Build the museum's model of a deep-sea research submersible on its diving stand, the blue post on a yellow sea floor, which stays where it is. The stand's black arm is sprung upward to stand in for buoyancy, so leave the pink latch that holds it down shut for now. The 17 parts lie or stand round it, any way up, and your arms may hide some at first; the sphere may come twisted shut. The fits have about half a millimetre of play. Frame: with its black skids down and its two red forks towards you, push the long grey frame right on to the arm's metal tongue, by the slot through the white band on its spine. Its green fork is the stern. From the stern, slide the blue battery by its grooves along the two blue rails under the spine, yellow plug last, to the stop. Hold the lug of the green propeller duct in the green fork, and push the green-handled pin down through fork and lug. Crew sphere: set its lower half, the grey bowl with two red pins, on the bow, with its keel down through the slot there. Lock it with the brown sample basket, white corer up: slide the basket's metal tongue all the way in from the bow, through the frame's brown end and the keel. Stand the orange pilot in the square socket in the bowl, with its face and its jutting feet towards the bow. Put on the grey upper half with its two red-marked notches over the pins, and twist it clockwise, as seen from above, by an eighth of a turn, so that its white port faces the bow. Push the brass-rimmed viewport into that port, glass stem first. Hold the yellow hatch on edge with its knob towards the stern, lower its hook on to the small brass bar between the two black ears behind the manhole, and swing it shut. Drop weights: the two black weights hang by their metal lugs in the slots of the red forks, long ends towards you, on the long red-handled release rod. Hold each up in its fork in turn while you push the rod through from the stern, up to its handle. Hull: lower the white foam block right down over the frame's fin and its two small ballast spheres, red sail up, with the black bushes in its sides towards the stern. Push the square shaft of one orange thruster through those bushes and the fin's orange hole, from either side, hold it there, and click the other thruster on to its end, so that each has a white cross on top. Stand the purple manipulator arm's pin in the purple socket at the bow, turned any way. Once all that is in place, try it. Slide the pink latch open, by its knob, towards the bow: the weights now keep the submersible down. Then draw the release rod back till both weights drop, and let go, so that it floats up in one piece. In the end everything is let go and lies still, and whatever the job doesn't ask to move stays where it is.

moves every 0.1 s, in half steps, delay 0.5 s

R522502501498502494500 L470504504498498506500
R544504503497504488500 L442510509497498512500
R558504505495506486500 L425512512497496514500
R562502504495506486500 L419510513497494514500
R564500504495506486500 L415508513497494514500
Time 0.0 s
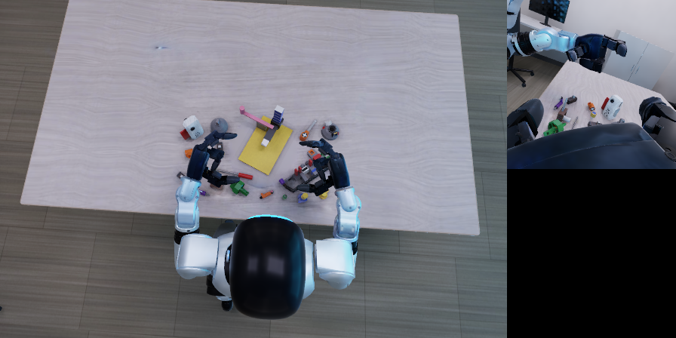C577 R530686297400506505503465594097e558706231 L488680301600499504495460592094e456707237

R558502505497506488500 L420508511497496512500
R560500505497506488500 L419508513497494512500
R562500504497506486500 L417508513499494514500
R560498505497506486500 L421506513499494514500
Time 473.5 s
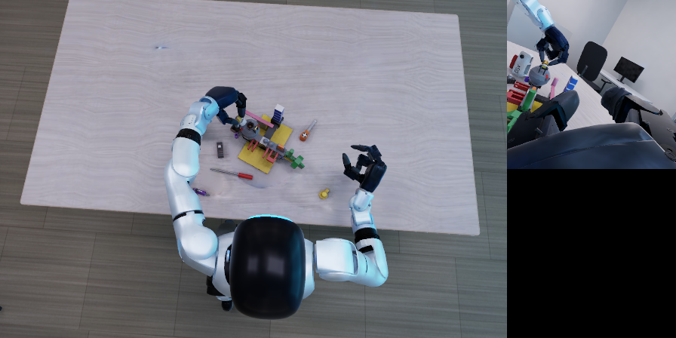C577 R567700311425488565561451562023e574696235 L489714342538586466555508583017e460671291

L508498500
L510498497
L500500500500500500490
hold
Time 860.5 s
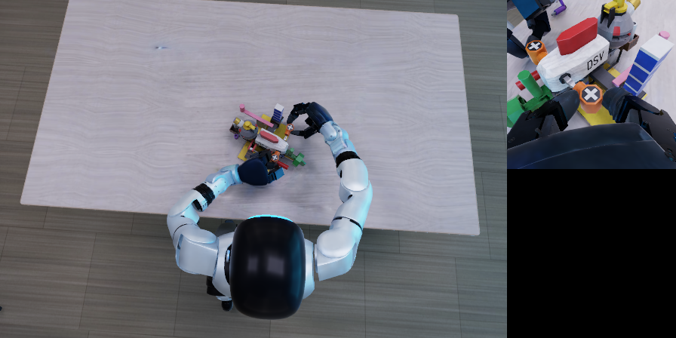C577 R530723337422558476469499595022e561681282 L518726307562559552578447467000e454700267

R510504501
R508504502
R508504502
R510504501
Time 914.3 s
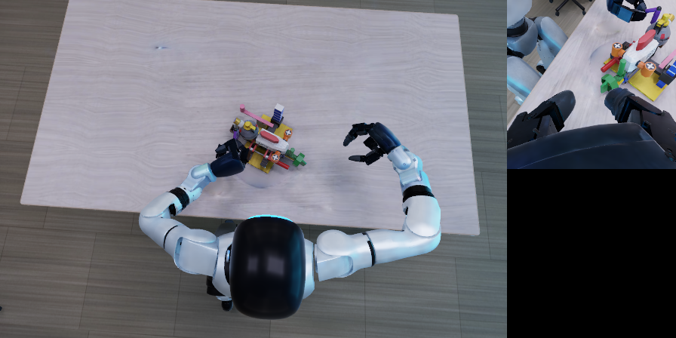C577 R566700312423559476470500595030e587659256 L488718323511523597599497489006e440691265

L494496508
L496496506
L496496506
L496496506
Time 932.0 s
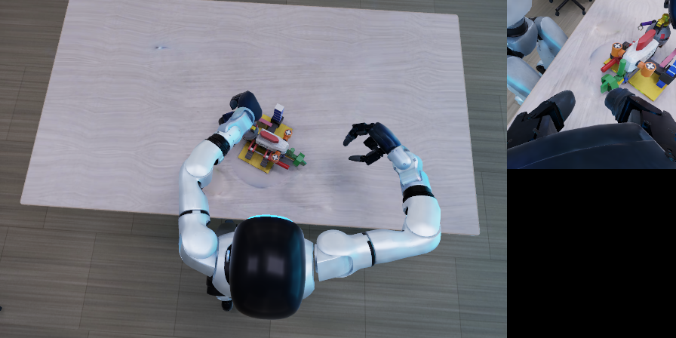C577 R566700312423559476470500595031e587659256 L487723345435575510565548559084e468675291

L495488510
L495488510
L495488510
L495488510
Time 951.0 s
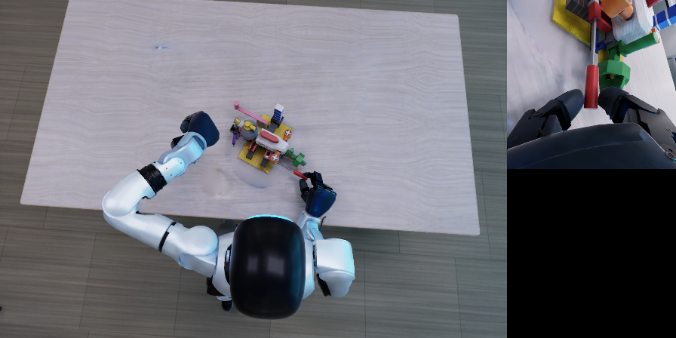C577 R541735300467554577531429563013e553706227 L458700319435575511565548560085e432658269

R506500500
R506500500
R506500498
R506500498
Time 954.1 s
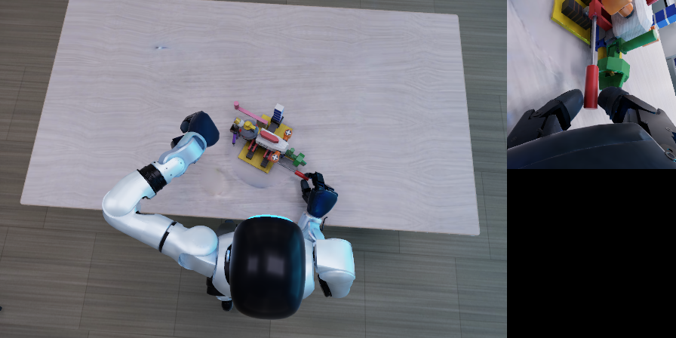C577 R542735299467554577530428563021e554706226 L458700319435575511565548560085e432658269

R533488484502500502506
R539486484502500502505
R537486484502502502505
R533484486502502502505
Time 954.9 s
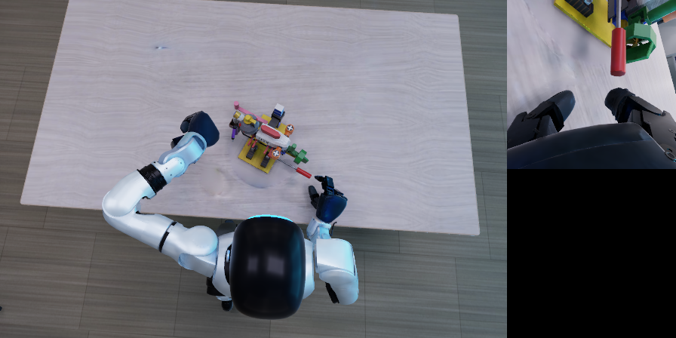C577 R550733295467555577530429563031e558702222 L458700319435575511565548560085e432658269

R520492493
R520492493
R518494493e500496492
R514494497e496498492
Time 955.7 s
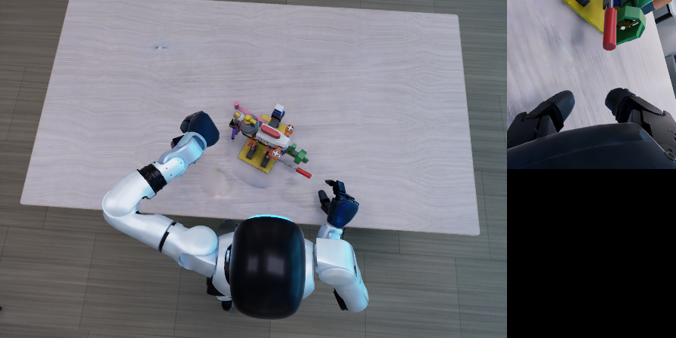C577 R557731291467555577530429564032e562699219 L458700319435575511565548560085e432658269

R504500500
R504500500
R504500500
R504500500
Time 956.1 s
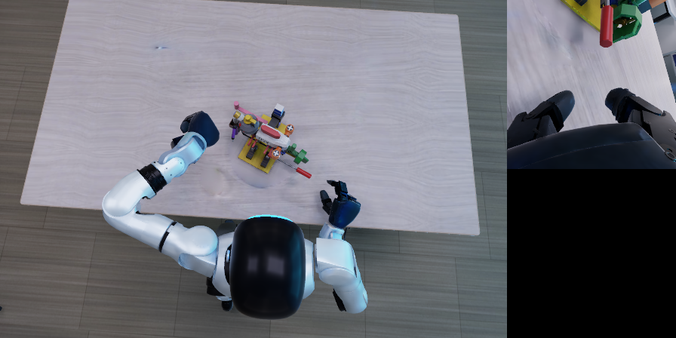C577 R557730291467554577530429563032e562699218 L458700319435575511565548560085e432658269

hold
hold
hold
hold
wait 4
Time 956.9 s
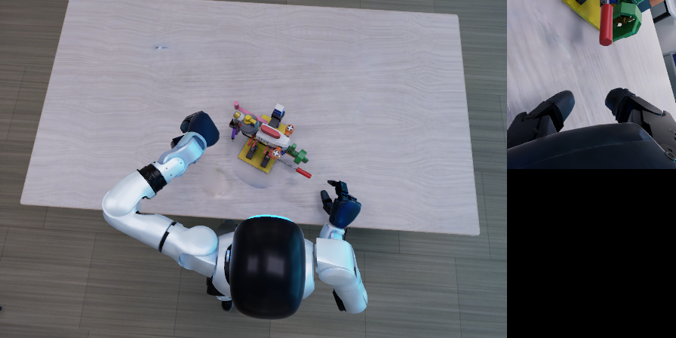C577 R558731291467554577530428563032e562699218 L458700319435575511565548560085e432658269

hold
hold
hold
hold
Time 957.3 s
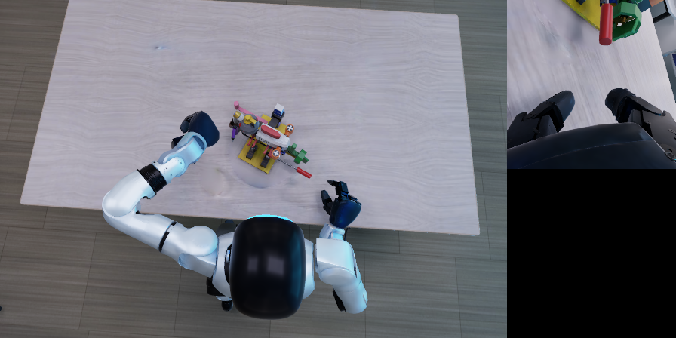C577 R558730291467554577530428563032e561699218 L458700319435575511565548560085e432658269

hold
hold
hold
hold
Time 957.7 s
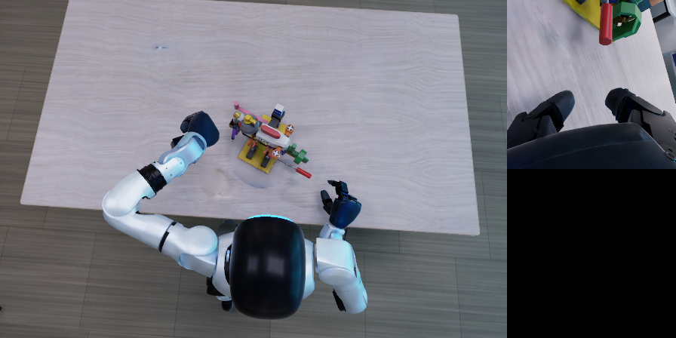C577 R558730291467554577530428563032e561699218 L458700319435575511565548560085e432658269

hold
hold
hold
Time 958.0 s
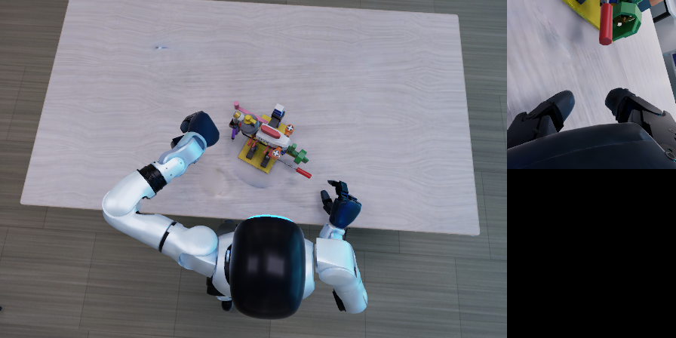C577 R558731291467554577530428563032e561699218 L458700319435575511565548560085e432658269

hold
hold
hold
hold
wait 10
done
